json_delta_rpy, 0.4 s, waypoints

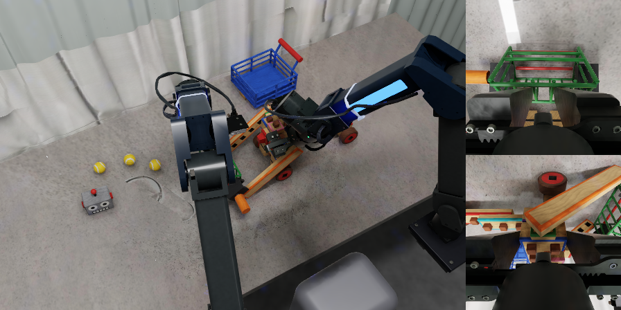R 375 -118 124, 50 -5 -86, 11 99 0, 63. L 432 56 109, -3 -26 -97, 99 -10 -1, 26. Camera -169 354 1037, 51 -29 -81, -51 -86 -1

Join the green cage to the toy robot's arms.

{"right": {"position": {"x": 0.1, "y": 0.0, "z": 0.0}, "grip": 0.27}, "left": {"position": {"x": -1.5, "y": -2.5, "z": -1.6}, "rotation": {"roll": -1.0, "pitch": 0.7, "yaw": 0.2}, "grip": 0.00}}
